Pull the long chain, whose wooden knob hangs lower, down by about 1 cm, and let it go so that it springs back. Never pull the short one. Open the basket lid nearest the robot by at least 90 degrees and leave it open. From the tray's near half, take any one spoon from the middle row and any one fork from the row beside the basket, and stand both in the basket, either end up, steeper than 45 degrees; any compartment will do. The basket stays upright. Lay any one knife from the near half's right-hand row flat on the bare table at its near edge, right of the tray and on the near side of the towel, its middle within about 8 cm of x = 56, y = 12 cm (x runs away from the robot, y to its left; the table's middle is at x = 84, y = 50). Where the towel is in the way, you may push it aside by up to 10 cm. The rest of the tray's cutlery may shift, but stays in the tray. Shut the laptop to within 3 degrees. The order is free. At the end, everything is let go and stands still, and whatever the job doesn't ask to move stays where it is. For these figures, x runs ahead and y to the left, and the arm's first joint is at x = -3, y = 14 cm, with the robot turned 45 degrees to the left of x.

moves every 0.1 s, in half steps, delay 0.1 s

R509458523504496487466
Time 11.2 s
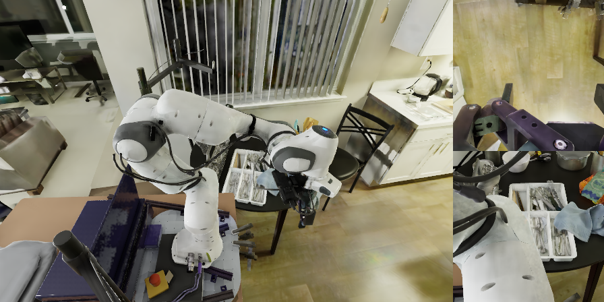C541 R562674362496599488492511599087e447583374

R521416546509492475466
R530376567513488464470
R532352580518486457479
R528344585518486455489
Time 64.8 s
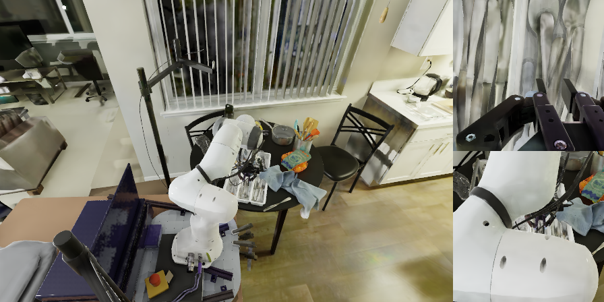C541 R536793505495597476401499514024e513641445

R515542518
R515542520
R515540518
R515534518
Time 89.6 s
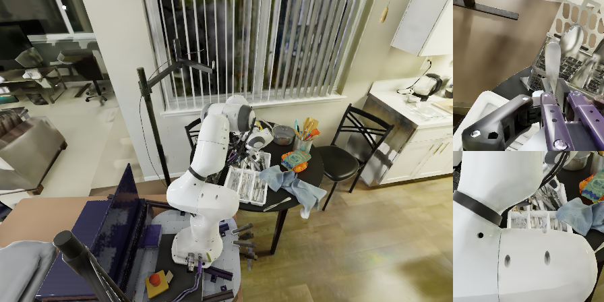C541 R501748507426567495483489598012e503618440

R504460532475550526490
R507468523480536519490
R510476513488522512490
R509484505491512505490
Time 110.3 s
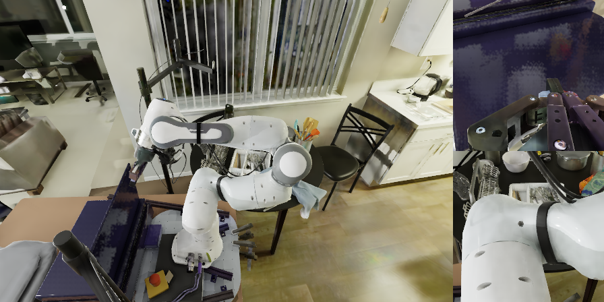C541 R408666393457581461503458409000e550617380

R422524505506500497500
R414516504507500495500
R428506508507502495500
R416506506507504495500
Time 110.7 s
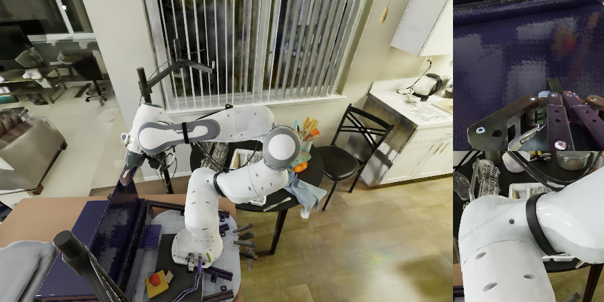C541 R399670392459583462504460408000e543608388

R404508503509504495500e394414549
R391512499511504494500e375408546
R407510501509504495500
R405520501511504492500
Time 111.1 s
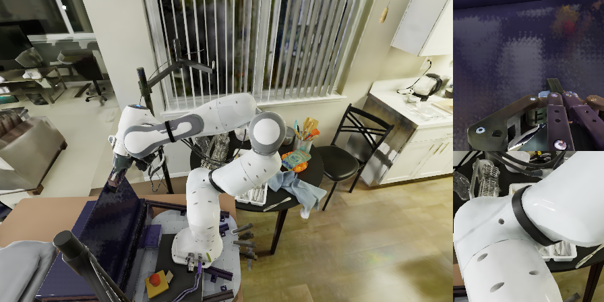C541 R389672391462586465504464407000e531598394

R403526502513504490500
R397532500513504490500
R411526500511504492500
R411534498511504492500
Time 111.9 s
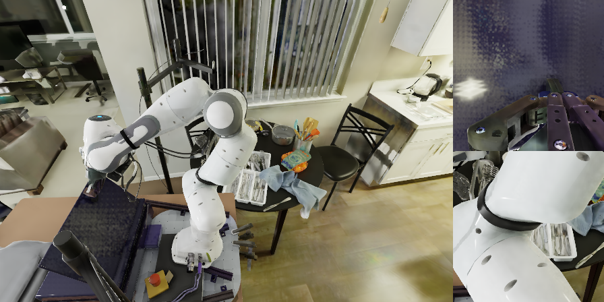C541 R369682388472593475504475403000e499582395

R421554495513506492500
R416562494513504490500
R429552496511506492500
R431558496513504492500
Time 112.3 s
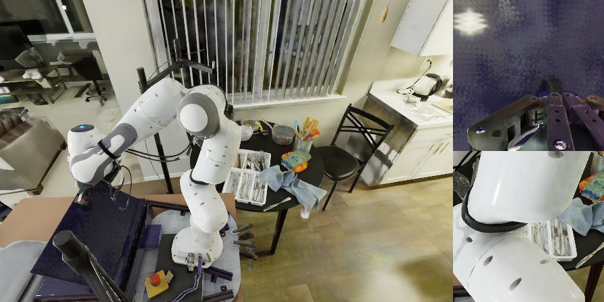C541 R361690386477596481503482402000e483578390

R431566498513504492500
R431574496515504492500
R441556500511504494500
R443564500513502494500
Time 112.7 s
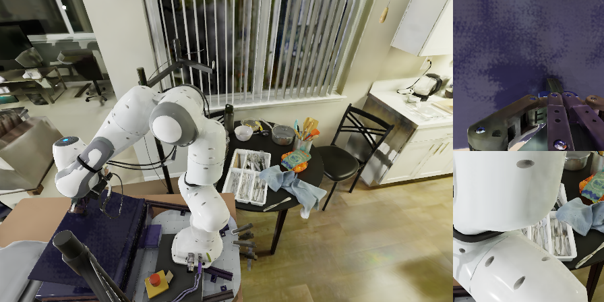C541 R354700383483598488502488401000e468578382

R447570497513502492500
R447574495513500492500
R451576493511500494500
R453572495510500497500
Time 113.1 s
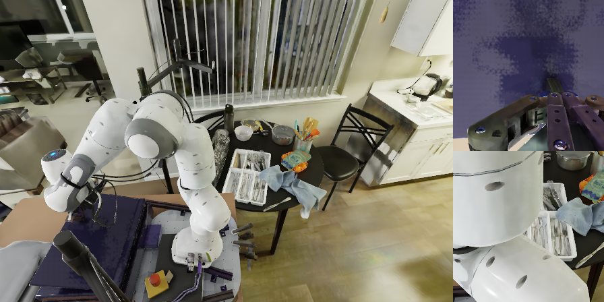C541 R350710382489599495502495400000e455580373

R459562498508502499500
R465548499506502499500
R468536502
R472526502
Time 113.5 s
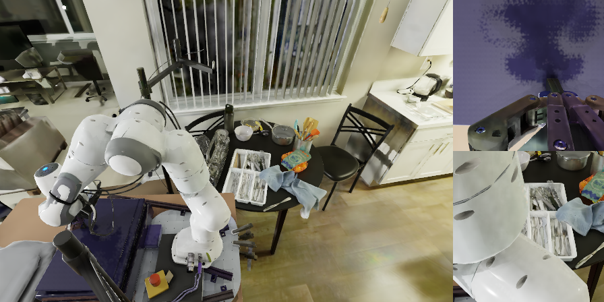C541 R347720381493600501504501400000e445584365

R474520502497504506500
R478512503495504507500
R480512505495504507500
R482512504495504505500
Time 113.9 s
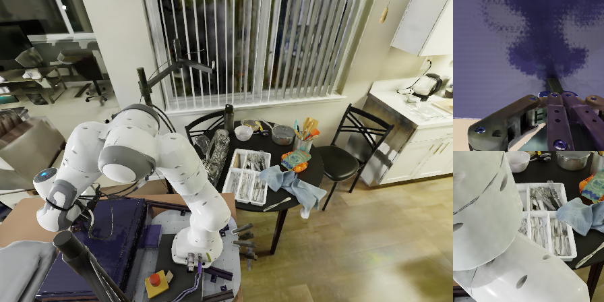C541 R346723381494600502504502400000e442586363

R483514506495504505500
R483514506495504507500
R485512506497504506500e486510490
R487512506497504505500e486508490
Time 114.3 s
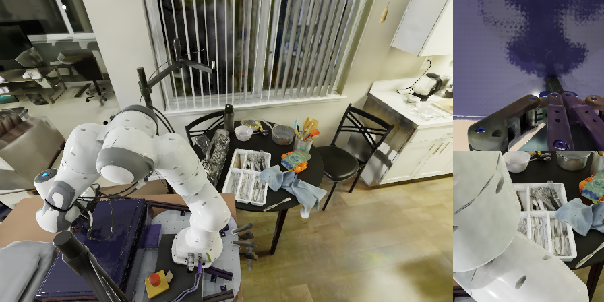C541 R345724381493600501504501400000e440587362

R489512508499504504500
R491512507499504504500
R491512507498506502500
R491512507498506502500
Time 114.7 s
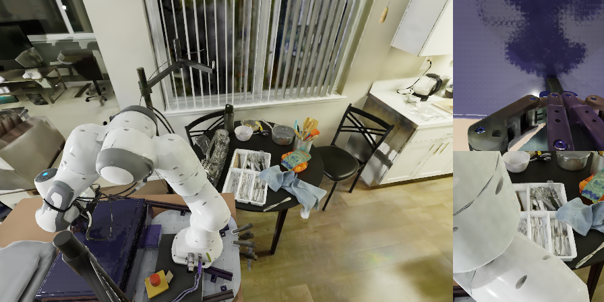C541 R344724381492600500504501400000e440587362

R493512507
R493512507
R493512507
R495510507
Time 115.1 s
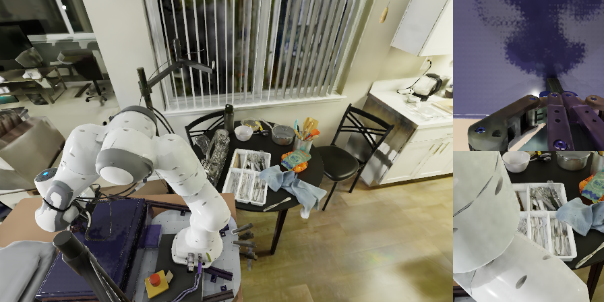C541 R344724381492600500503500400000e440587362

R495510507
R497510506
R497510506
R507464507500502502540
R517416506500502502540
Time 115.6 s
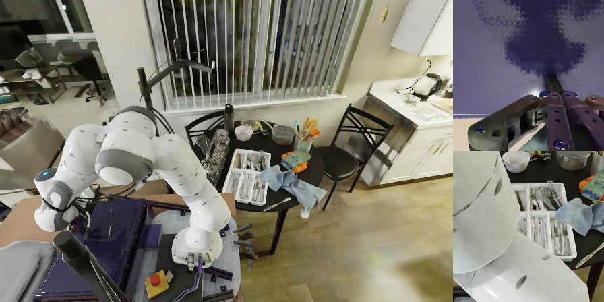C541 R344724381492600500503500400001e441587362

R527370504500502502540
R538334497496504503540
R539362492490504501540
R537408491488504502540
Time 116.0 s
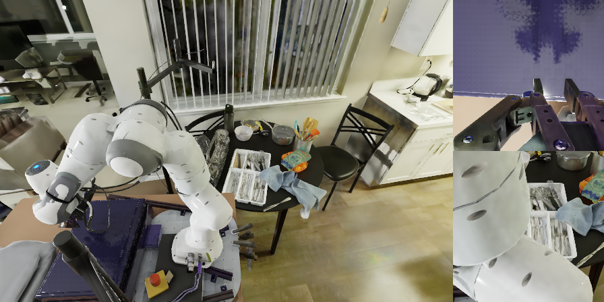C541 R344710383492600505504505400034e448583365

R533454493490504501540
R528484496494504501540
R522494495498504498531
R516494496498504500522
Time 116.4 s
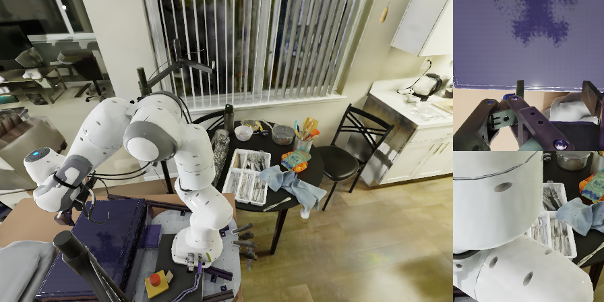C541 R346703382491600501504501400065e456580372

R512490496498504500514
R508488499496502501505
R506490499
R504494501
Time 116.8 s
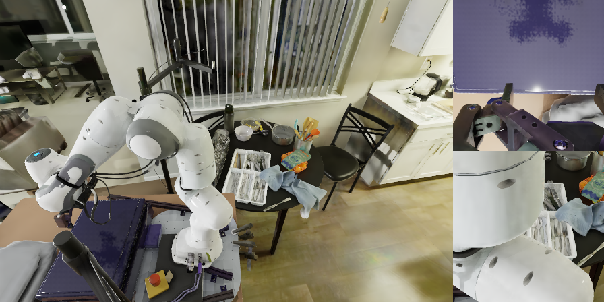C541 R348702381491600500502501400087e457579373

hold
hold
hold
R496502503
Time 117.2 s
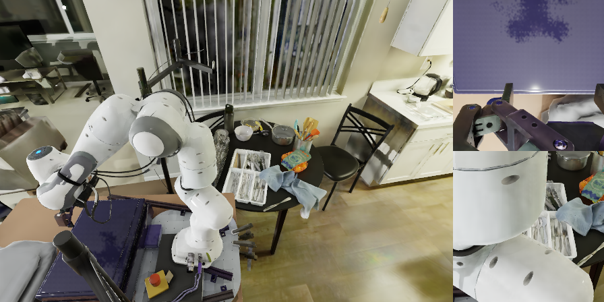C541 R349702381491600499502499400087e458579374

R496502503
R496502503
R496502503
R496502503
R496502503
R496502503
R496502503
R496502503
R496500501
R496500501
R496498501
R496498501
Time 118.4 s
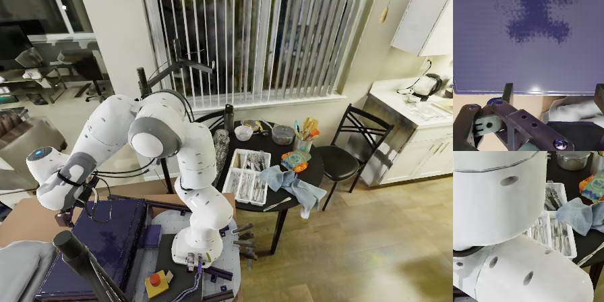C541 R349702382492600500502500400087e458579374

hold
hold
hold
hold
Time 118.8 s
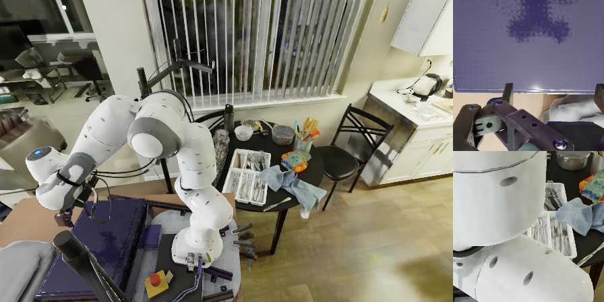C541 R348702382491600500502500400087e458579374

hold
hold
hold
hold
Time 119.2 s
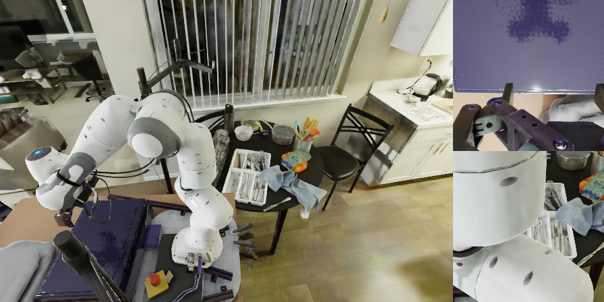C541 R348702382491600500502500400087e458579374

hold
hold
hold
hold
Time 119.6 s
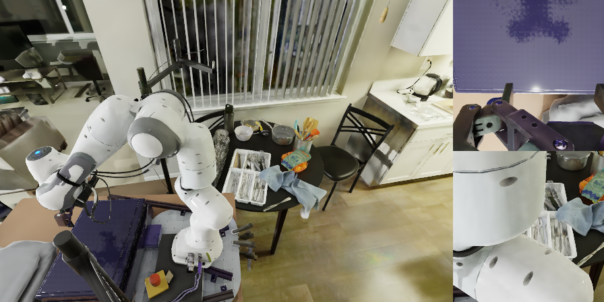C541 R348702382491600500502500400087e458579374

hold
hold
hold
hold
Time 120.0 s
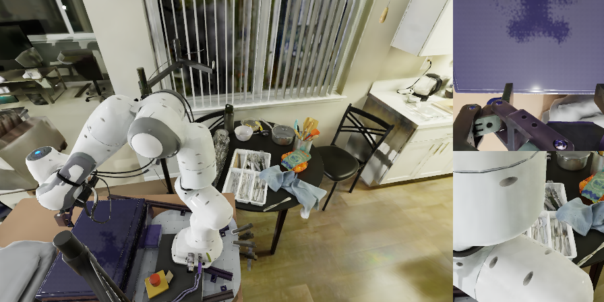C541 R348702382491600500502500400087e458579374

done
